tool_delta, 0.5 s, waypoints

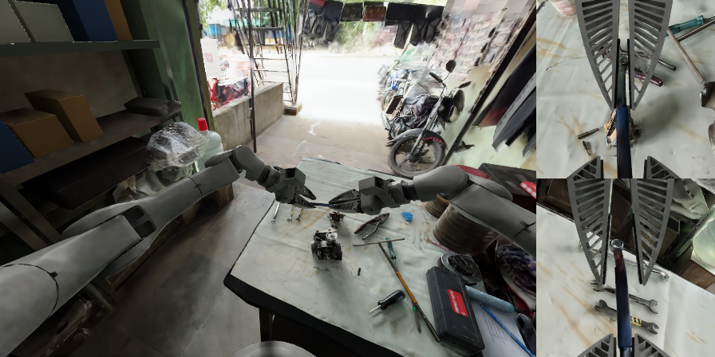R 241 511 532, -64 64 43, 19 -42 89, 11. L 166 509 545, 75 65 16, -17 42 -89, 28. Base. Camera 649, 0 59 81, 100 0 0

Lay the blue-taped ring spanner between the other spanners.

R500500501500500499489 L502500510500500500501 B500500500
